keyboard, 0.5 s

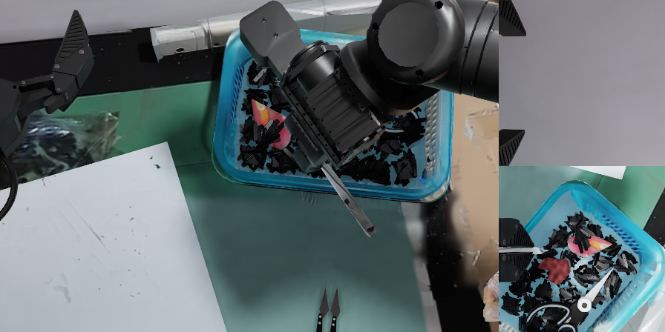R 84 863 216, 0 100 0, 82 0 57, 5. L -226 698 344, 19 25 95, 98 2 -20, 108. Camera 974, 0 97 23, 100 0 0

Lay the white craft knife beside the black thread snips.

R> a25 f20 s76 e25 x5
